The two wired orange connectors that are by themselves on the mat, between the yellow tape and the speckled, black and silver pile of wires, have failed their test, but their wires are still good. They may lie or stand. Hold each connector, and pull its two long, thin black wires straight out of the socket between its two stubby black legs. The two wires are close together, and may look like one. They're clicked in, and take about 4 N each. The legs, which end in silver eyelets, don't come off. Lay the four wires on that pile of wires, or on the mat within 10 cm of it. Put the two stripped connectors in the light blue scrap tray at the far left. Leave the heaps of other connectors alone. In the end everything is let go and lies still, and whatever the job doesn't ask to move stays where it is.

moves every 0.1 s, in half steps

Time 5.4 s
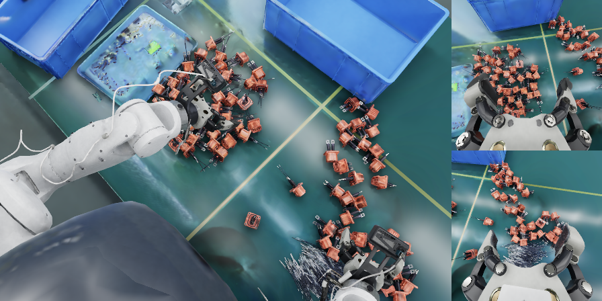C573 R583710261547558566582498443120e511702161 L499704347567557547560497420120e388688289

R487502501500490500500 L504510483500508497500
R474506502499480501500 L506520468502514496500
R467508500497472500487 L503534453500520497493
R460508501496466498487 L507538442500524494493
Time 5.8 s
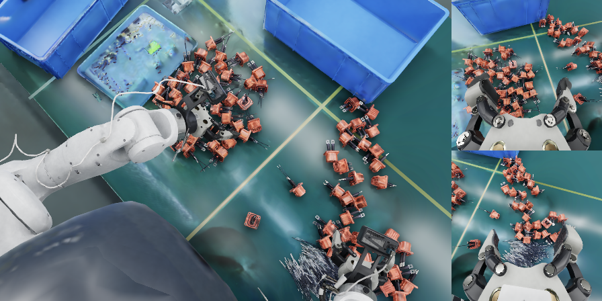C573 R577711262535559573591498458113e513701157 L502707340574553540550496413117e384687286

R459510500496466498478 L505544438500526494487
R459510500497466500485 L505546435499526496490
R458512498497466500478 L505546438499526496486
R459512500497466500485 L507544437500526494490
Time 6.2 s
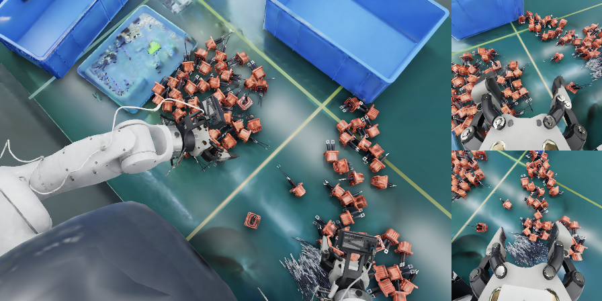C573 R567713262515561578599497484086e517698152 L504715328584549525531494405101e378685283

R459512500497464500478 L505544438502524496486
R459512500497464500485 L505544438502526496490
R457512501497464500477 L505544438500526494486
R457510504497464500484 L505544438499526496490
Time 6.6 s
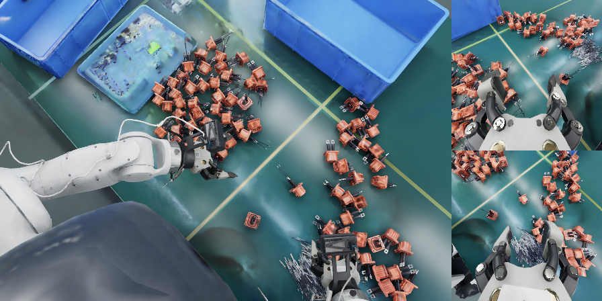C573 R557715262493562578599498511059e523695149 L506723315589545509513494401084e376683283

R457510504496466498477 L507544437499526496486
R457512501496466498485 L508542441502526496490
R456512502496464501482 L507542439503526494488
R459512503496464501489e557474499 L507540439502526493493
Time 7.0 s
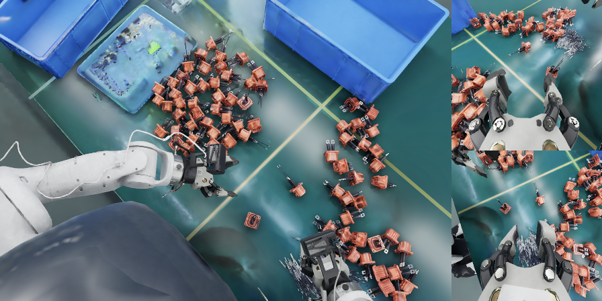C573 R548717262473563572593499536034e530693150 L508731302591540492493495400069e377684284

R459510503496464498494e561470501 L507542439500526494500
R460512501496466498500 L508538444500524494500
R474506502499478499500 L506524465500516497500
R482506501499482499500e535478503 L505520470500512497500
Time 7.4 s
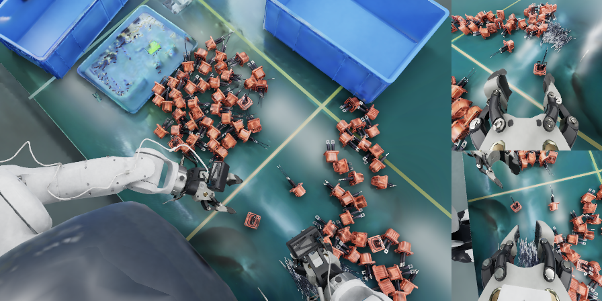C573 R540719262459564564584499555031e538689151 L510737293590537479479496402067e380685285

R479506501497480500500e544472503 L507518469502514496500
R480506499497482500500 L504522466500514497500
R483504502500486500500 L505516476500510497500
R490502501500492500500 L503510486
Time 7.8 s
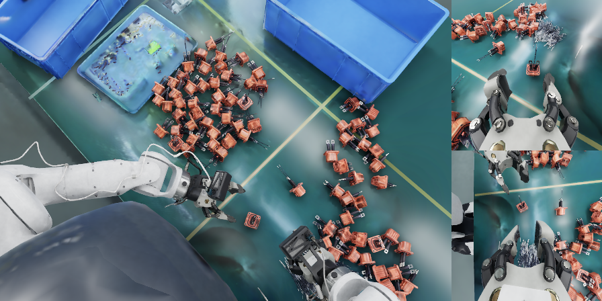C573 R537720262452565558577499564031e544686152 L511740287589535472471497404067e383687286

R491502502499494501500e530476500 L502508487500506500500
R490502501500492500500e537470499 L502508485501506499500
R494506497497492497500 L503508486500506497500
R493504498499492499500 L503508486
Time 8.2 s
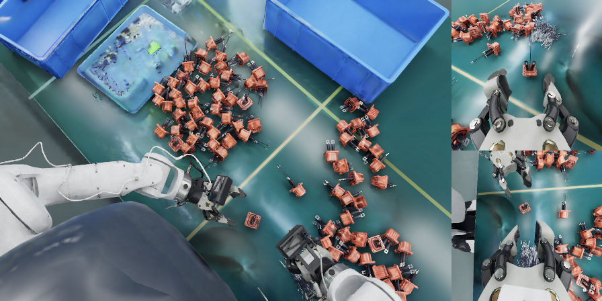C573 R535720262449566556573500568031e549682152 L512742285588534468467498406067e384687286

R493502501500492500500 L502508487500506500500
R491502502499492501500e524480505 L502508485500506500500
R491500502e528474501 L502506493
L500502494
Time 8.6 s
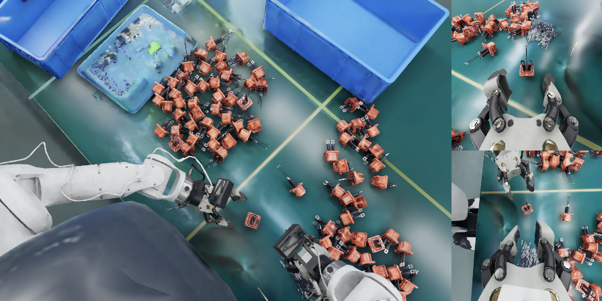C573 R533721262446565553570501571031e552680153 L512743283588534466465498406067e385688287

hold
hold
hold
L512510492
L523520490
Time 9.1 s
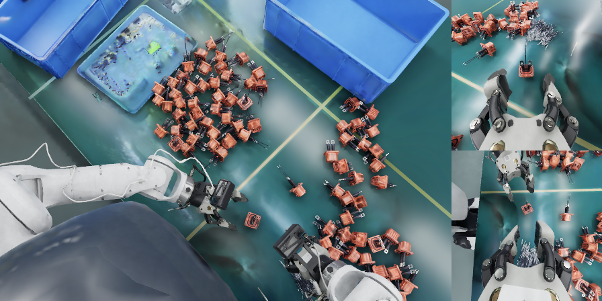C573 R533721262446566553570501571031e552679153 L513744282587534466464498407067e387689286

L532526487500500497500
Re517478495 L534528487
Re520474495 L529526487500500500495
R503502497 L524522491500500500495
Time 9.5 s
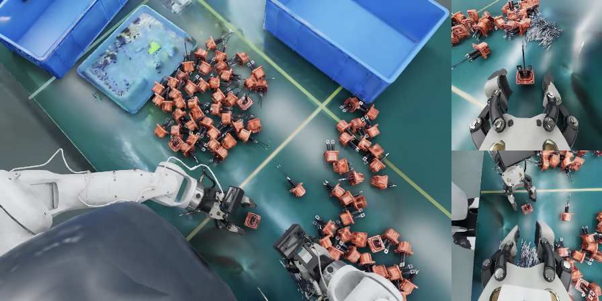C573 R534721262446566553570500571031e554676153 L519749279588533466464499407065e393692285

L520518495500500500493
L516514496500500500495
Re516480496 L509508498500500500460
Re514480498 L503502500500500500460
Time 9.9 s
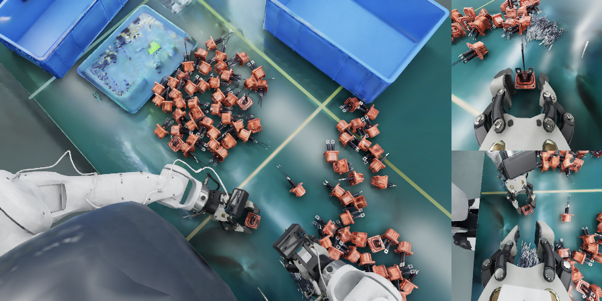C573 R533721262446565553570501571031e555675153 L522752279588533466464498407044e396693284

R504502499 L501500501500500500460
L500500500500500500460
L500500500500500500460
L500500500500500500460
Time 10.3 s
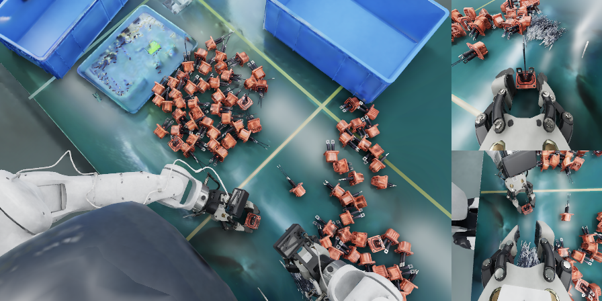C573 R533721262446566553570501571031e556675153 L522752279588533466464498407042e396693284

L500482500
L500464500
R494502505 L493460510507510510490
R488502511e510492507 L487468518513520520490
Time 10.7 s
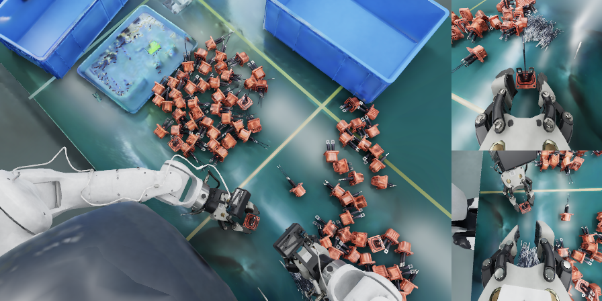C573 R533721263446566553571501571031e556675153 L520747278583540462459498409042e395692287

R479504519e511496515 L489472526519524521490
R478504523 L489478526518524519490
R472504526 L488486525516524520490
R474504524 L489490524516522520490
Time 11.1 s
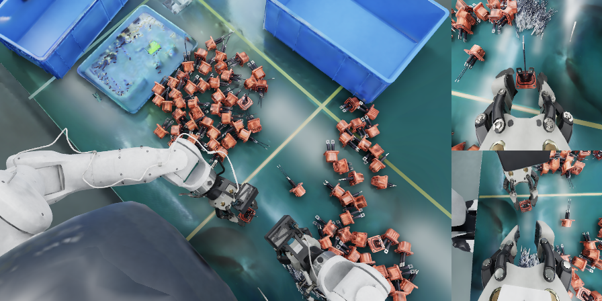C573 R529722268446566553570500571031e557675157 L517744283567558454443500418042e398689296

R484502515 L496490517511514512490e518478549
R487502512e508494512 L497492511508512509490e515474552
R488504514e509494513 L490498512509514513490
R488502511 L492496512511512512490
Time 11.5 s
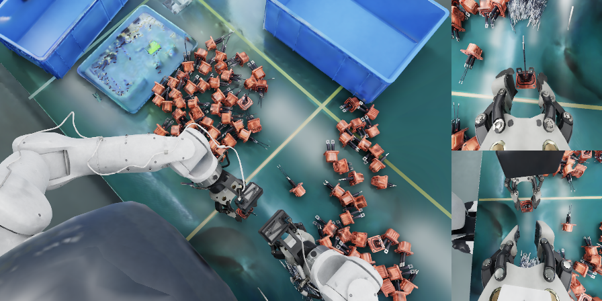C573 R526723270446566553570501571031e558676160 L516743285557566452436500423042e401685304

R488502511 L495496510508510509490
R487502512 L495496507505510509490e518474540
R487502512 L495498510507510510490e521468546
R488502511 L492500515509512510490
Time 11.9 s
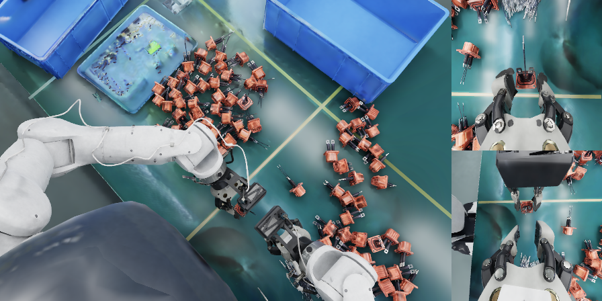C573 R524723272446566553570500571031e558677162 L515742286549572451430499428042e405682310

R493502507e508492506 L497498508505508506490
R496500504e508490503 L500498506
Le500490511
Le500490511
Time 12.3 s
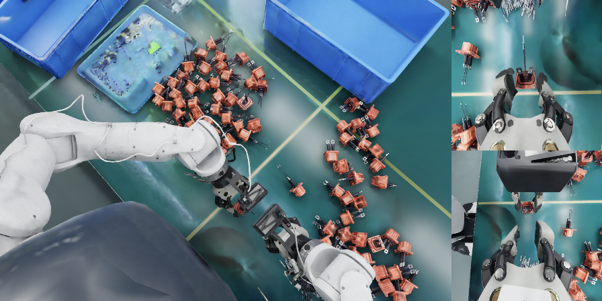C573 R523723273446566553570500571031e558676163 L515742287546574451429498430042e406680312

hold
hold
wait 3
R493504507
R484508515500502497500
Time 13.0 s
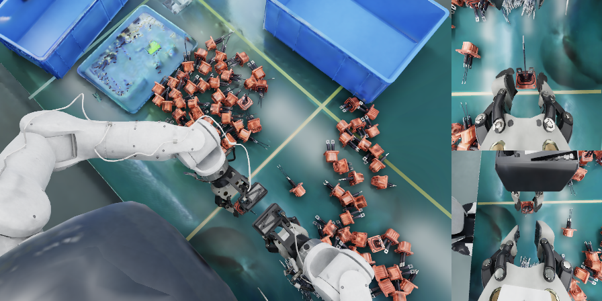C573 R523724274447566553571500571031e558677163 L515742287546574451429499430042e406680313

R471510524501502499493
R462512527500500500493
R466516526500500500493
R472516523
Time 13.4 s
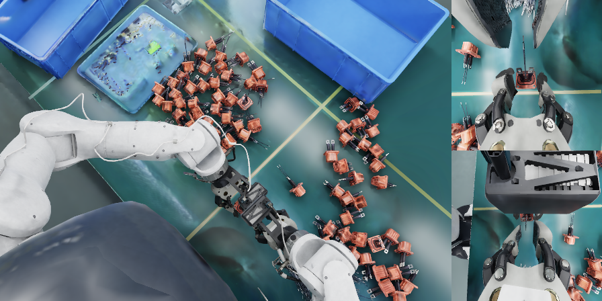C573 R518726279449567554572499570023e556680168 L515742287546574451429499430042e406680313

R478514518501500501495
R481512512
R490508507499500501479
R494502503499500501481
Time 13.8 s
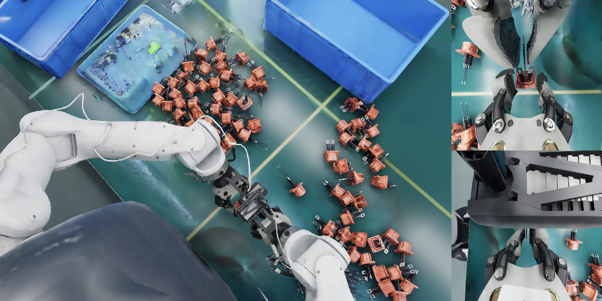C573 R515729281448567554572500570004e555682170 L515742287546574451429499430042e406680313

R497500503500498500492
hold
hold
hold
R500492500
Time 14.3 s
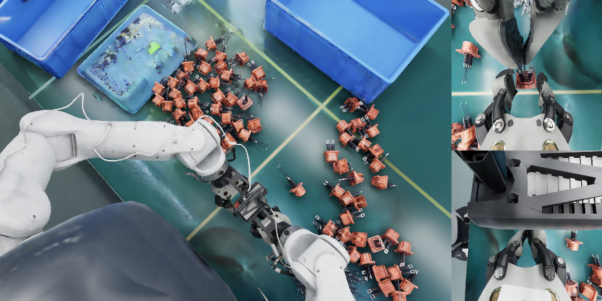C573 R515729281448567553571500570001e555682170 L515742287546574451429499430042e406680313

R502488496
R507474490
R515464489
R520446487 L496506504
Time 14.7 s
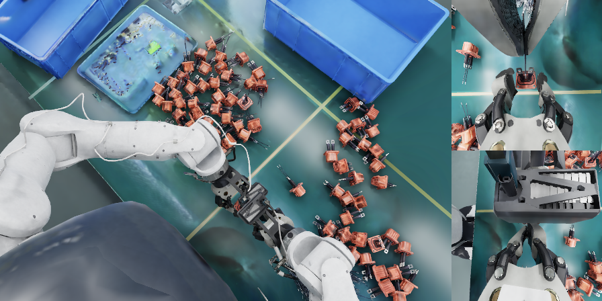C573 R516723279447566553571500570001e557680169 L515742287546574451429498430042e407680313

R522440480
R523444481
R522452485
R513474491
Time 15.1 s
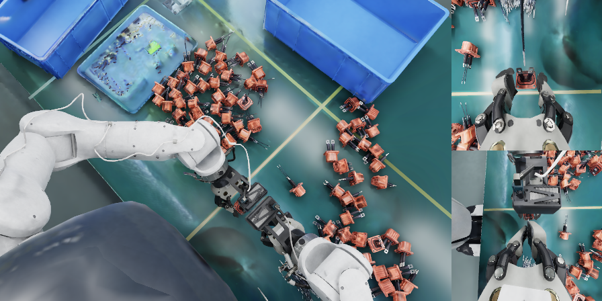C573 R520714275447566553571500570001e560675165 L514742287546574451429498430042e406680313

R507492496
hold
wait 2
R512506489504502502500 L492494515500494497490
R522514477507502505500 L483488529500488497490
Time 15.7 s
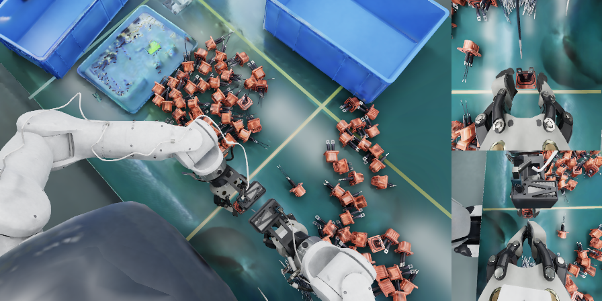C573 R521713274447565555571499570001e560674162 L513742289548573453431499428042e404678313

R534524463507504507500 L473482547500484494490
R540530458505504509500 L468476551499482493490e447460519
R544534454505504509500 L464478558500482494490e444454519
R543532455508504509500 L462478554500484494490
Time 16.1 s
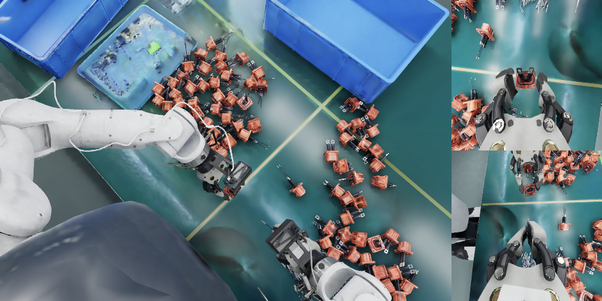C573 R529718266444557560573498569001e558671152 L507737299557571459440502420042e393671316

R544532454508504509500 L465480554499482493490
R544532454505504509500 L465482557499480493490
R544532454505506509500e500474470 L462484557500480494490
R543530455508504509500e501474475 L462486557500480494490
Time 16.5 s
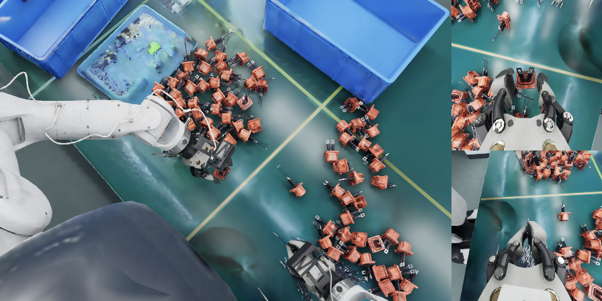C573 R538723258443549565574498567001e557667145 L499733311566567468453505412042e383664316

R543534452507504507500 L462490557499480493490
R542534454505504509500 L462494559499480493490
R540534452507504510500 L462498559500480494490
R543532455508504509500 L462500559500480494490
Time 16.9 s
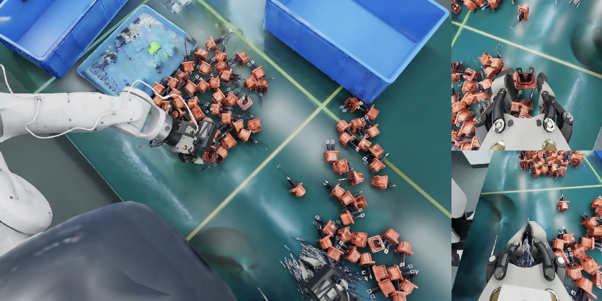C573 R546729249441541569576498565001e556665142 L492732323574563478466507406042e376656316

R543532455507504507500e506490500 L461500558500480494490
R543530458507504507500e508492506 L461502561500480494490
R540532461505504506500 L461502561497480494490
R534534469504504507500 L461502561497480494490
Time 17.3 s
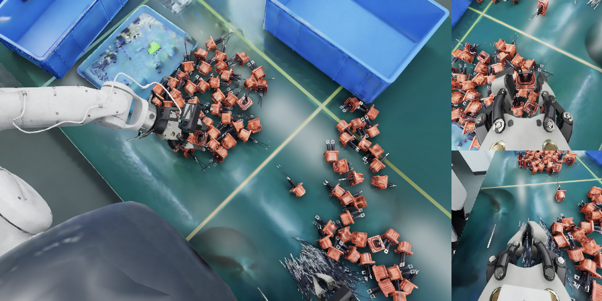C573 R554735240441534573577499563001e557665142 L484732335580559488480507402042e372650315

R519534480 L459502562500480494490
R510534488 L461502561500480494490
R504526496 L461502561500480494490
R503522500e511502517 L461502561500480494490
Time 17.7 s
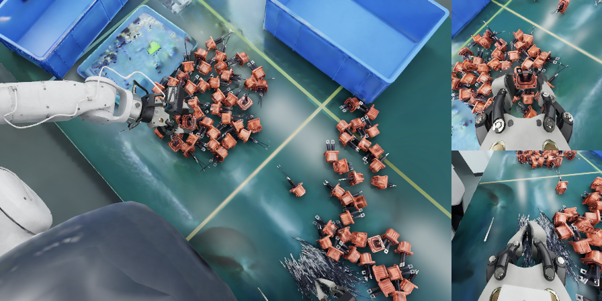C573 R556741238441533573578500563001e556668145 L476732347584555500495508400042e370645315

R501512501e512494513 L461502561500480494490
R500504500 L461500561499480493490
R501500499501500499530 L461500561499480493490
R501500499501500499530 L461500564500478494490
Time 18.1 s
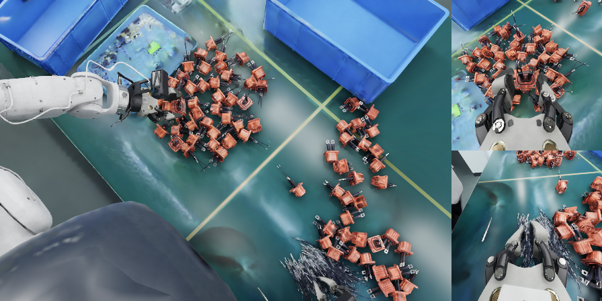C573 R556742238441533574578499563017e558667146 L468732359585551512510507401042e369644315

R500500497500500500521 L462500562500478494490
R499500499499500501505 L461500561502480493490
Re511490506 L461500561502480493490
Re511488506 L464502561499480493490
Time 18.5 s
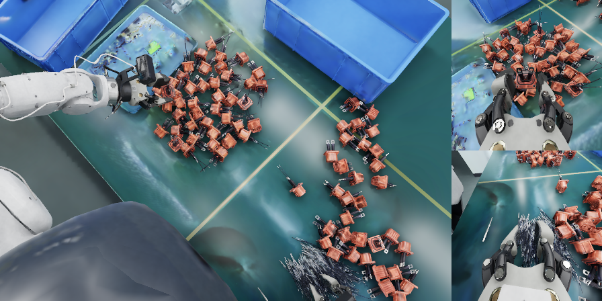C573 R556742238441533573578500563029e558666146 L460732371585546524524506403042e369644314

R504482496 L464500561499480493490
R509462495 L464498561499480493490
R507452505502512496500 L462500559500480492490e498522489
R502448517500522492500 L462500559500480492490e499528487
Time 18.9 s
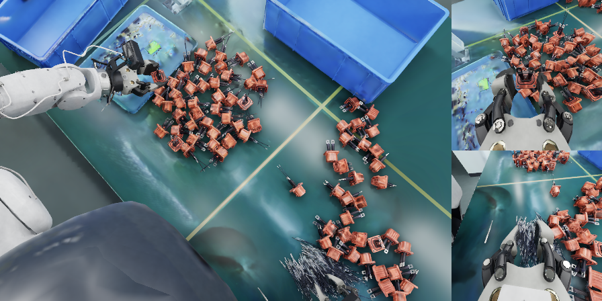C573 R558735239446534577581497558029e559660142 L452732383583542536538504407042e369647313

R485466522500528492500 L462506559499478493490
R480482529499534490500 L464508561499478493490
R473492530498534491500 L467518558500480492490
R475492532499534490500 L467524558500482492490
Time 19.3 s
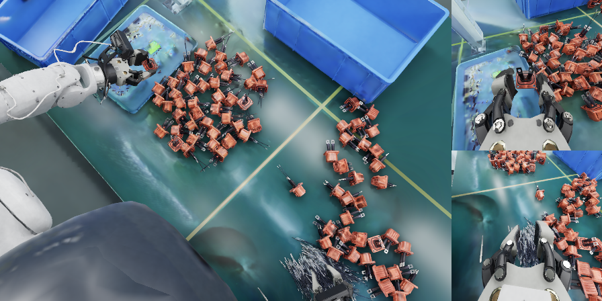C573 R556730247470538588592488536029e557654135 L444735394579538547551502414042e371655311

R475496532498534491500 L470534553499484493490
R470498530499534493500 L471540548500484494490
R470500530499534493500 L476548541500484494490
R470502530497532494500 L480550535500486494490
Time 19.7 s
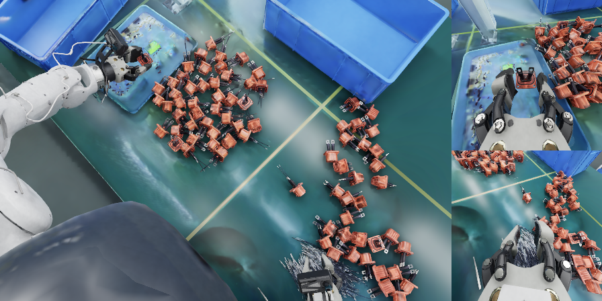C573 R553729254498539592597478512029e556654134 L438744403575535556560500420042e377666310

R475502517499520499500 L488532522500492497490
R475502520499520499500 L491526519500494497490
R482504525497528494500 L491524522500494497490
R472502520500518500500 L492522515499494499490
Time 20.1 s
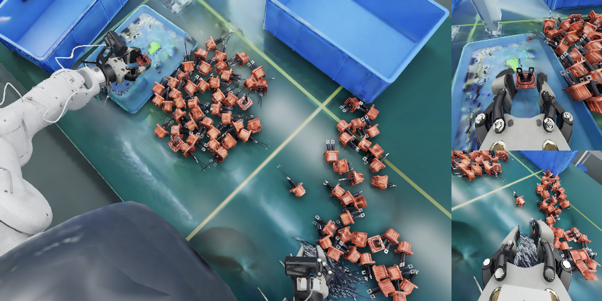C573 R551727260515538591596473495029e555661137 L436750406573534559563499422042e385672310

R477506513500516500500 L498506510
R485506514497520497500
R477506516497518500500
R480506513499514499500
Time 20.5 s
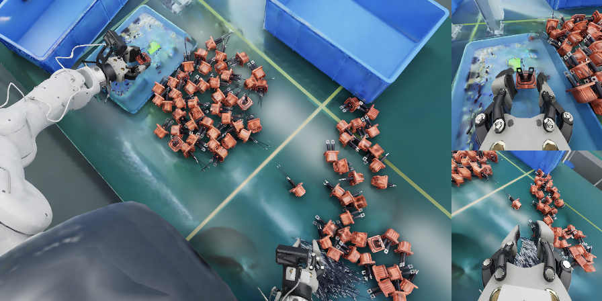C573 R549727263529537588593469482029e553668140 L436750407573534560564499423042e386673311

R484508506499506501500
R486508505497506503500
R487508507497510500500
R481506512499510499500
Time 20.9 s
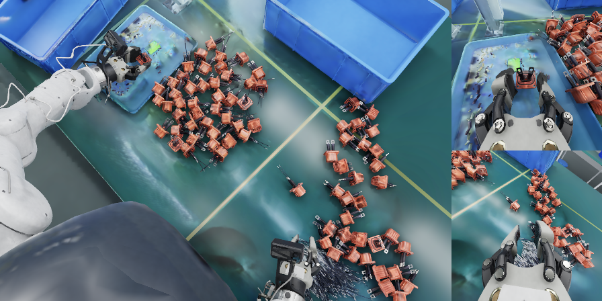C573 R548727265535536586591467476029e552672143 L436750407573534560564498423042e386673311

R483506511497510500500
R488508505499506501500 L501500499500500500525
R490508501e493510501 L501500499500500500525
R492510497e493506498 L499500499500500500521
